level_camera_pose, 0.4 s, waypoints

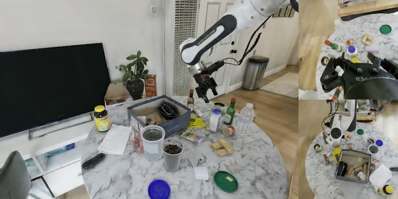R 331 373 715, 43 85 -29, -74 15 -66, 89. Camera 577, -2 45 89, 100 5 0
R583593429543585471426515434089

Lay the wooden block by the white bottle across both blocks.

R580619435540585465435499424088
